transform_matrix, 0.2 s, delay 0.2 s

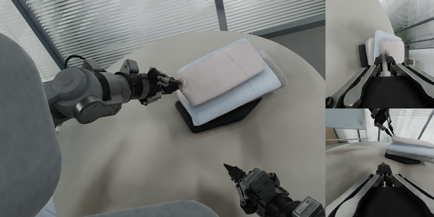R 304 -144 76, 81 53 -25, 56 -82 9, 0. L 529 -65 127, 48 -56 -67, 22 -67 71, 10. Camera -59 -173 733, 64 19 -74, -4 -96 -28
right matrix: 0.159 0.563 0.811 0.304 0.210 -0.822 0.530 -0.144 0.965 0.086 -0.249 0.076; gripper: 0.000
left matrix: 0.848 0.216 0.483 0.529 0.489 -0.671 -0.558 -0.065 0.204 0.710 -0.674 0.127; gripper: 0.010

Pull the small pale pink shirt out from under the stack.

right matrix: 0.159 0.564 0.810 0.304 0.211 -0.821 0.530 -0.144 0.964 0.086 -0.250 0.076
left matrix: 0.848 0.216 0.483 0.529 0.488 -0.672 -0.557 -0.065 0.204 0.709 -0.675 0.127; gripper: 0.030
